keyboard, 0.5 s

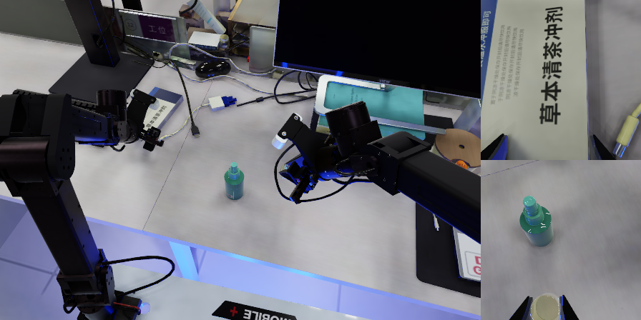R 95 563 400, -58 72 39, 54 -1 84, 20. L -266 702 627, 11 74 66, 91 19 -38, 56. Camera 725, 0 80 60, 100 0 0

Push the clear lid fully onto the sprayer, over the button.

R> a6 r5 q3 x20 L> a5 s12 x1
